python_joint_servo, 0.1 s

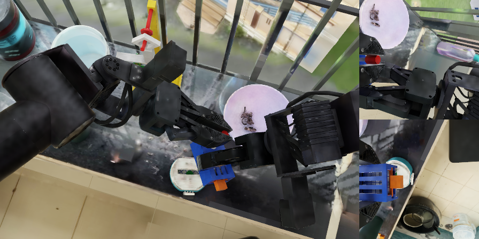R joints -17 -49 34 -121 45 -42 62, 301 -59 125, 12 53 -84, 0 85 53, 56. L joints -65 35 -83 -94 51 26 -54, 340 -84 173, -39 -76 -51, -92 27 30, 15. Camera 174 34 891, 28 -6 -96, -21 -98 0
right.servo_j([-0.298, -0.859, 0.599, -2.115, 0.791, -0.733, 1.081])
right.gripper.move(0.056)
left.servo_j([-1.139, 0.611, -1.443, -1.649, 0.892, 0.450, -0.934])
left.gripper.move(0.015)

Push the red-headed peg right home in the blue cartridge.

right.gripper.move(0.015)
left.servo_j([-1.129, 0.617, -1.448, -1.641, 0.885, 0.441, -0.937])
left.gripper.move(0.000)
